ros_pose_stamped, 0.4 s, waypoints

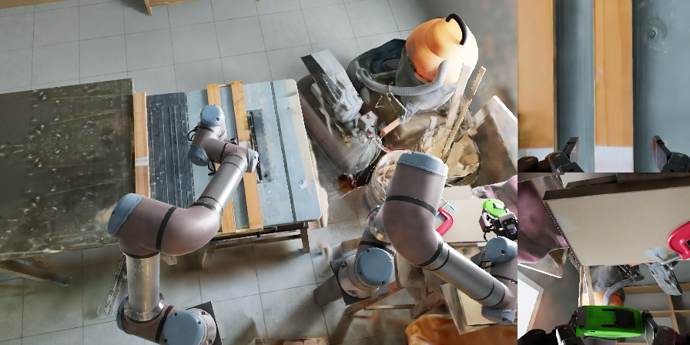R 48 -769 206, 75 -32 -58, 37 93 -3, 64. L 599 41 54, 0 0 -100, 17 98 0, 78. Camera -69 95 1512, 35 -11 -93, -30 -95 0
right_pose: {position: {x: 0.0476, y: -0.7695, z: 0.2063}, orientation: {x: 0.163, y: 0.874, z: -0.098, w: 0.446}}
right_gripper: {position: 0.0644}
left_pose: {position: {x: 0.5990, y: 0.0414, z: 0.0538}, orientation: {x: 0.088, y: 0.996, z: 0.001, w: 0.001}}
left_gripper: {position: 0.0778}

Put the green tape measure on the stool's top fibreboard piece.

right_pose: {position: {x: 0.0416, y: -0.7738, z: 0.2062}, orientation: {x: 0.168, y: 0.872, z: -0.101, w: 0.448}}
right_gripper: {position: 0.0241}
left_pose: {position: {x: 0.5987, y: 0.0416, z: 0.0537}, orientation: {x: 0.088, y: 0.996, z: 0.001, w: 0.000}}
left_gripper: {position: 0.0777}
